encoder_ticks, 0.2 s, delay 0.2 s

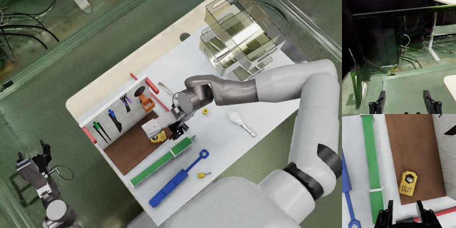R joints 48 56 -82 -105 20 41 37, 342 -149 86, 8 32 -94, 99 -17 3, 42. L joints -2 14 10 -77 -11 3 -1, 577 246 120, 95 -13 -27, -14 -99 -3, 70. Camera 109 34 1206, 23 -20 -95, -64 -77 0
2599,2691,1117,849,2276,2517,2463,42,2024,2203,2161,1173,1920,2084,2035,70

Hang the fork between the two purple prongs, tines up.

2693,2661,1036,953,2130,2335,2612,42,2024,2203,2161,1173,1920,2084,2035,70
